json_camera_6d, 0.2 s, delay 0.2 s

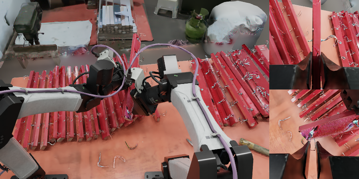R 2 71 701, -75 25 62, 37 -62 69, 12. L -16 -47 793, 46 -46 76, 76 -24 -60, 15. Camera 764, 0 -63 -78
{"right": {"position": [0.002, 0.071, 0.701], "rotation": [-0.556, -0.742, -0.375, 0.367, -0.623, 0.691], "gripper": 0.012}, "left": {"position": [-0.016, -0.047, 0.793], "rotation": [-0.460, -0.855, -0.238, 0.761, -0.242, -0.601], "gripper": 0.015}}

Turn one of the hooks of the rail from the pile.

{"right": {"position": [0.006, 0.070, 0.704], "rotation": [-0.033, -0.937, 0.348, 0.661, 0.241, 0.711], "gripper": 0.007}, "left": {"position": [-0.017, -0.047, 0.794], "rotation": [-0.458, -0.855, -0.243, 0.765, -0.240, -0.598], "gripper": 0.000}}
